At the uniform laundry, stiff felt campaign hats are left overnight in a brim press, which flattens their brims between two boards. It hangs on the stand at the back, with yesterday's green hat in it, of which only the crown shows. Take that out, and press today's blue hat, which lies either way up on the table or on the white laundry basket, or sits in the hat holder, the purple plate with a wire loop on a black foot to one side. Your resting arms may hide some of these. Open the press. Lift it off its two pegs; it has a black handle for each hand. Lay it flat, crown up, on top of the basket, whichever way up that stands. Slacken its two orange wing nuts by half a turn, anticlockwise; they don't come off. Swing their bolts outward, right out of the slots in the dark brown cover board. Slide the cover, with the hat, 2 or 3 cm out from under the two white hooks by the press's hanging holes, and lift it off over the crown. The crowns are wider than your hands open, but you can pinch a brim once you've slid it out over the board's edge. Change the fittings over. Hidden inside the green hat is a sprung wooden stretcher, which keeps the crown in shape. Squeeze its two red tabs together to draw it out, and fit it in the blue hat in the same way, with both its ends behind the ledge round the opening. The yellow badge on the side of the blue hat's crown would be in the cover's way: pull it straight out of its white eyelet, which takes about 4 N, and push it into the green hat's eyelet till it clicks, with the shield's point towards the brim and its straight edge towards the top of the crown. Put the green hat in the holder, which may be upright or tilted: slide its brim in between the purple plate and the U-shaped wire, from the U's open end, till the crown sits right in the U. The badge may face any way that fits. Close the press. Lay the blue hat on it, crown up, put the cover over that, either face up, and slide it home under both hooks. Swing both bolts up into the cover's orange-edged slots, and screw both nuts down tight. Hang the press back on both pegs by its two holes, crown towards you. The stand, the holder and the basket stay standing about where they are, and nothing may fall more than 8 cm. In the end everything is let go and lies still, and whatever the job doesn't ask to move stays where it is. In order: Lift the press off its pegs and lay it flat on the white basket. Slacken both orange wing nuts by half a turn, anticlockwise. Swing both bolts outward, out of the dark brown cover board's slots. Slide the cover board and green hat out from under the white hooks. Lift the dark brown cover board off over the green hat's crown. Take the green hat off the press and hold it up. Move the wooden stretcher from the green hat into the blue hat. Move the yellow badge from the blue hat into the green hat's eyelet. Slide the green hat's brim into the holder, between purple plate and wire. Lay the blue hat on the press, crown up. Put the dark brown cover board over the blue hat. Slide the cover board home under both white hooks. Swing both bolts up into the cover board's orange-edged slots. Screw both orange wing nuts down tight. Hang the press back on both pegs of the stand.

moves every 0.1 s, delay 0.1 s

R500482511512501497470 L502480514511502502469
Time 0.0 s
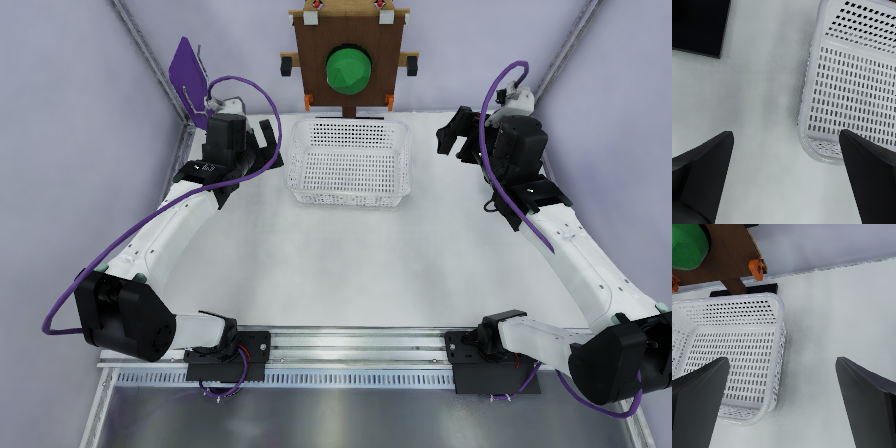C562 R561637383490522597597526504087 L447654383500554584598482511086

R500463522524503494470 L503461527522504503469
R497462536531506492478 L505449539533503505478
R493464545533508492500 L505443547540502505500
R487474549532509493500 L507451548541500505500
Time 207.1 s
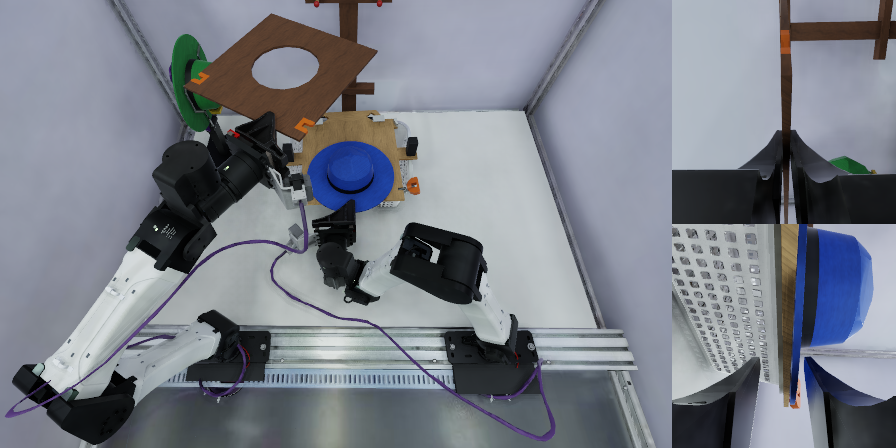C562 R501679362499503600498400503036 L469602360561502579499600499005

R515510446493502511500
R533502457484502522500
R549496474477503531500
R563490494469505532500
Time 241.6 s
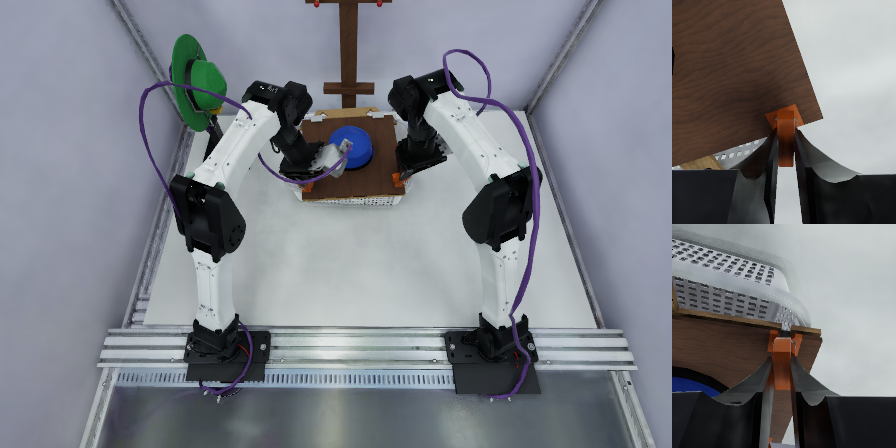C562 R536669377515599507521503402012 L475669373536593490467502406012

L505498500
L505498500
L504498500
L504498500
L504498500
L504498500
L503498500
L503498500
R500500499500500500540 L503498500501500499540
R500500499500500500540 L503499500501500499540
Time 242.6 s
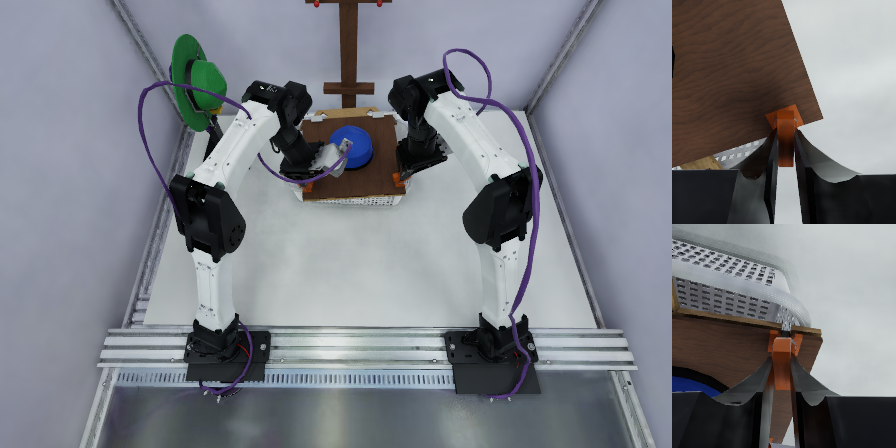C562 R536669377516599507521504402012 L475669373537592489467502406012

R502502499499500499540 L497500500501500503540
R509508497496501496515 L484502500500498508514
R511513498494502495510 L479503500500497510510
R511513498495502495500 L479503500500498510500
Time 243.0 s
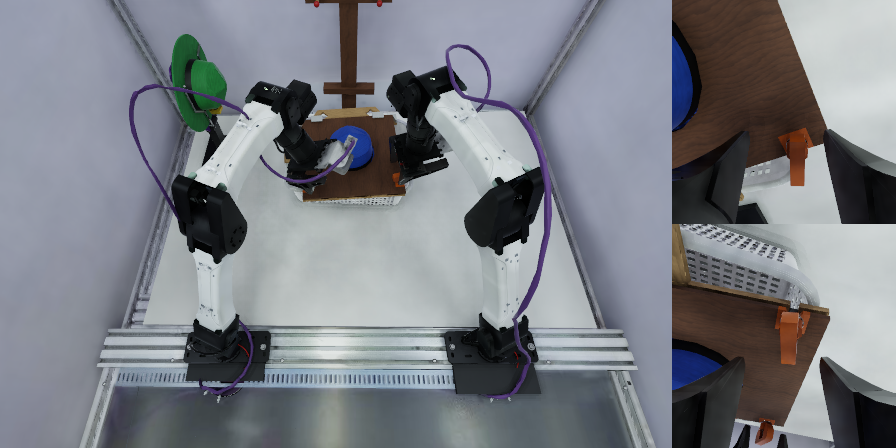C562 R532665377511599512522510403061 L481668373545589489465506406061

R509513499495501496500 L481503500500498509500
R507512499496501496500 L483503500501498508500
R506512500496501496500 L487502501501499506500
R505508501498498497500 L491501503501497505500
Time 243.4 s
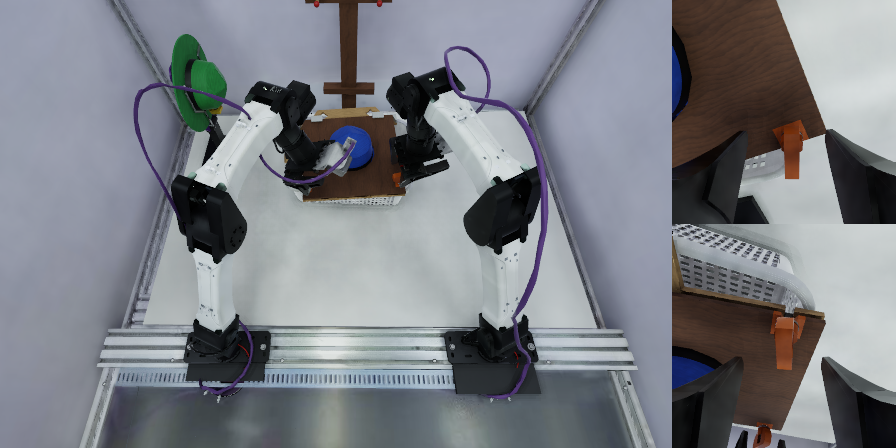C562 R533666377512599510522507403064 L479669373541590489466504406063

R503503501499496498500 L495501503501495503500
R503498500501481498500 L497500505500480503500
R503497501502466497500 L498499507500465502500
R502497502502448495500 L499499507499447503500
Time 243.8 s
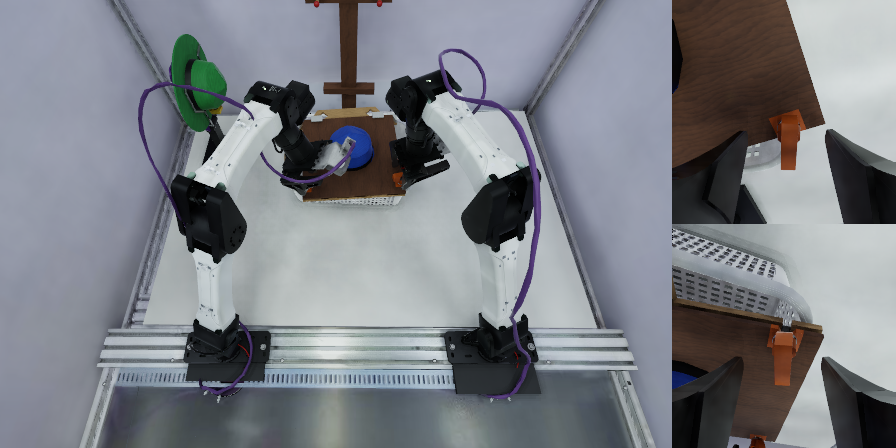C562 R535669376515599508529503404064 L476669373537593492474502403063

R501496504502436494500 L501499507498435503500
R497493509504429494500 L502498508499428503500
R494493511505426493500 L504500507499426503500
R491492514508425495500 L504502504499426503500
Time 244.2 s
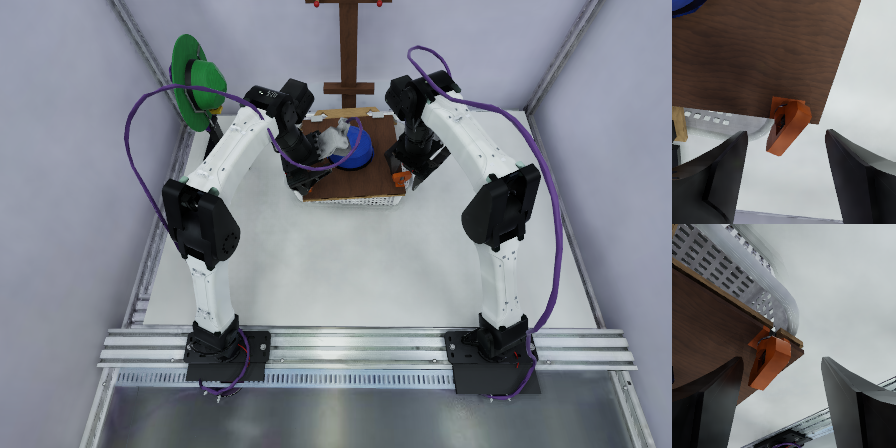C562 R537670375514598512575497433064 L473669374530595509531499405063

R487492515510423497500 L503502503500425503500
R485492510510422499500 L502501503500425503500
R484489504510421502500 L501501502500425503500
R484481502511421506500 L501501503499425502500
